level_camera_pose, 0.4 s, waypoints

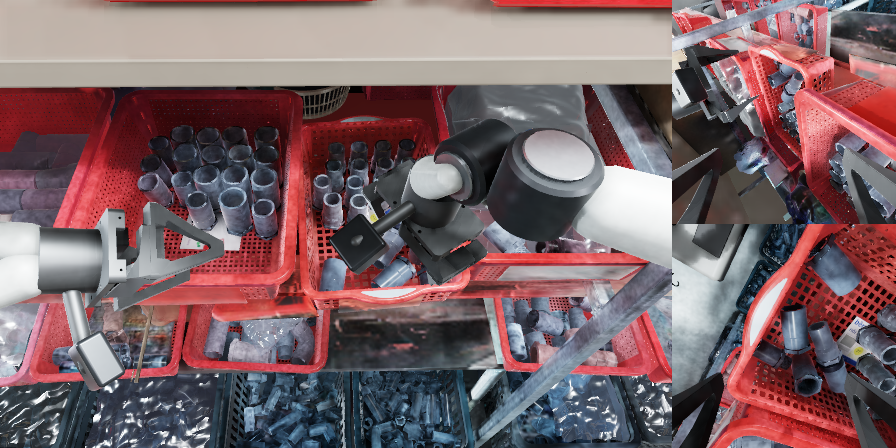R 92 467 301, -5 100 7, -55 -8 83, 89. L -140 409 246, 80 52 30, -58 80 15, 89. Camera 600, 0 81 58, 100 -1 0
R523617325495600507445492583089 L465602312580552530442580515089

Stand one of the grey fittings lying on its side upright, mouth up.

R523617326495600507444491583089 L469602325586545524452587511089
